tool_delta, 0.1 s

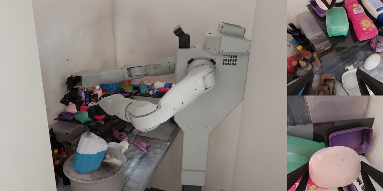R -475 708 1709, -17 97 19, -88 -23 41, 82. L -298 685 1533, -45 66 60, 80 0 60, 71. Base. Camera 1077, 0 34 94, 100 0 0

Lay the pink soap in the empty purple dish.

R503505503500499501495 L500500500500500500501
